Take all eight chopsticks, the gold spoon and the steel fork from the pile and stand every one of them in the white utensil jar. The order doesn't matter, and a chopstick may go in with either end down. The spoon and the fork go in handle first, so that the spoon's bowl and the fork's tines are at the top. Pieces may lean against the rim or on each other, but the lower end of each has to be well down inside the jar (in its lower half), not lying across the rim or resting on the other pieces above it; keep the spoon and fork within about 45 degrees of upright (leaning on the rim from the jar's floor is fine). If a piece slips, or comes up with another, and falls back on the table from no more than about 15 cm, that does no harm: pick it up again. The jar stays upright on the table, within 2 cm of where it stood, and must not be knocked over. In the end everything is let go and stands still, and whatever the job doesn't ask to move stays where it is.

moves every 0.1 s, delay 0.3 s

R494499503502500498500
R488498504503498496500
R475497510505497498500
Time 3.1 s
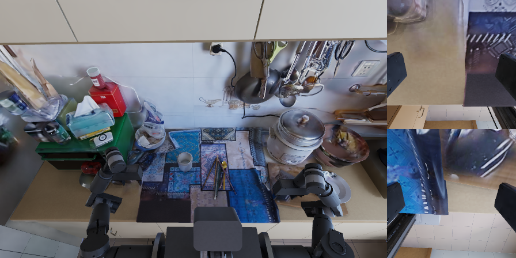C550 R611741334496600499600504501086e650714312 L409742354502600497600498499086e378714322

R464496515506497499500e480489520
R454495520507497500500e471488524
R447494523508497500500
R444496524509496500500
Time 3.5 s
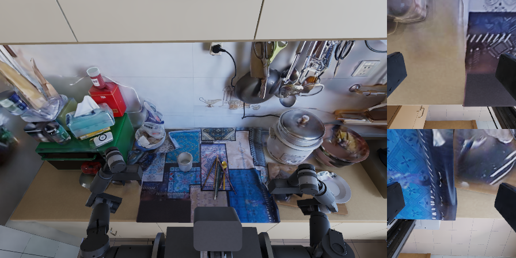C550 R604741337499600504600501502086e645713317 L409742354502600497600498499086e378714322

R442497524509495500500
R442498524509496500500e448502515
R442500524509496501500e448505510
R443502523509497501500
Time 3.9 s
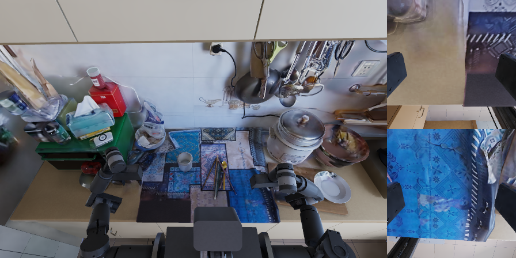C550 R581739348498599516600501506086e630709326 L409742354502600497600498499086e378714322

R442503523508497500500
R450504520507496500500e459503500
R457504516506496500500e464507497
R470503509504498501500
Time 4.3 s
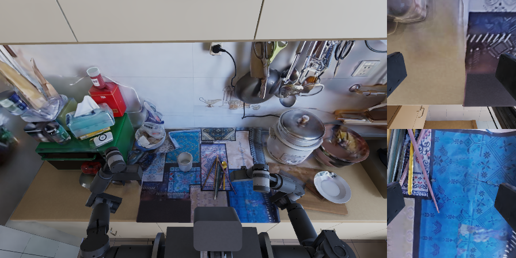C550 R557739360496596529600501509086e611709330 L409742354502600497600498499086e378714322

R482502504
R491500501
R496500498e493505497
R498500497e494506497
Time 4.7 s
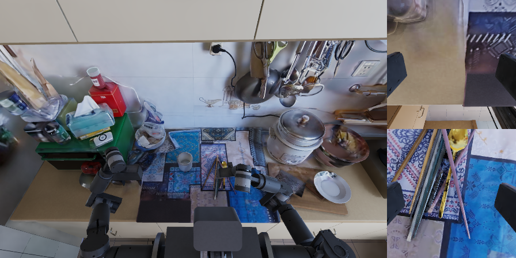C550 R543740367495593536599501512086e599709330 L409742354502600497600498499086e378714322

R498501497
R498500498
R498500497
R499500498
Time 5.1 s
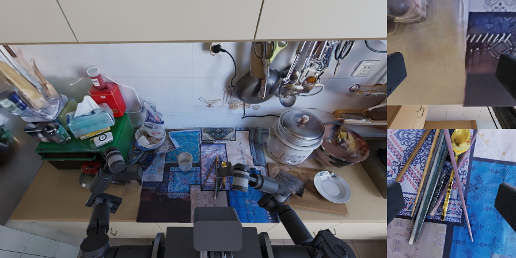C550 R542740368495593537599501512086e597710330 L409742354502600497600498499086e378714322

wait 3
R502503499498497499494
R504506499495495499494
R508512498489490498483
R513517497484486496484e502503499
R513524497485487496484e499507497
R509529497488489496488
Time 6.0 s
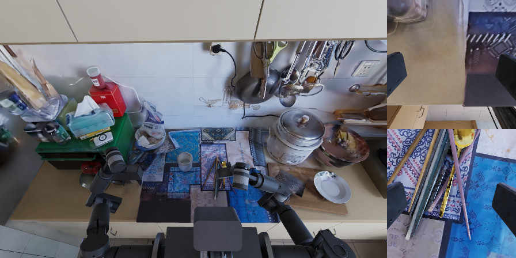C550 R542743366494595530598500520077e598710330 L409742354502600497600498499086e378714322

R505523498493495498495
R502516499
R500508500
hold
